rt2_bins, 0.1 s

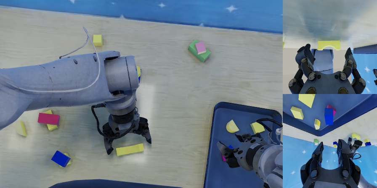R 312 -211 124, 29 31 -91, -74 67 0, 45. L 284 39 31, -54 -18 -82, 31 -95 1, 101. Camera 197 -4 1020, 23 3 -97, 14 -99 0

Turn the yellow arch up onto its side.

0 128 128 128 128 128 128 160 127 127 126 128 128 128 41
